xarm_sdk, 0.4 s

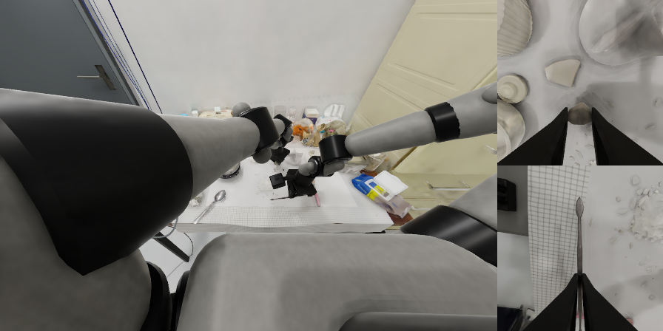R 364 -102 74, -2 16 -99, 99 17 1, 5. L 586 -82 32, 19 -19 -96, -66 -75 2, 27. Base. Camera 61 59 548, 69 0 -72, 1 -100 0
right.set_servo_cartesian([364.4, -102.4, 74.2, 179.6, -9.2, 99.6])
right.set_gripper_position(50)
left.set_servo_cartesian([586.4, -82.2, 32.3, 178.7, -15.4, -41.2])
left.set_gripper_position(252)
base.move(0.0, 0.0, 0.0)

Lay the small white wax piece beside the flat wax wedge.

right.set_servo_cartesian([364.9, -103.9, 74.3, 179.6, -8.9, 99.5])
right.set_gripper_position(0)
left.set_servo_cartesian([589.1, -81.8, 33.0, 179.5, -15.8, -41.6])
left.set_gripper_position(156)
base.move(0.2, -0.2, 0.0)
